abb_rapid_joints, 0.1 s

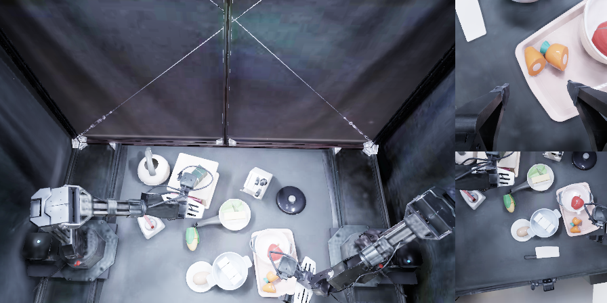R joints 33 -19 57 -34 30 84, -111 -197 79, 1 49 -87, 91 -36 -20, 67. L joints 14 6 33 31 44 -83, 155 133 55, 39 -9 -92, 26 96 1, 20. Camera -220 1 1242, 45 -1 -89, 2 -100 2
T_ROB_R: MoveAbsJ [33.2,-18.5,56.7,-33.7,30.1,84.4], vmax, fine, tool0;
T_ROB_R: g_MoveTo 66.9;
T_ROB_L: MoveAbsJ [13.6,6.3,32.7,31.2,43.8,-82.7], vmax, fine, tool0;
T_ROB_L: g_MoveTo 19.7;

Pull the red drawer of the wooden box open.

T_ROB_L: MoveAbsJ [9.5,4.5,35.1,31.3,45.1,-86.7], vmax, fine, tool0;
T_ROB_L: g_MoveTo 0.0;
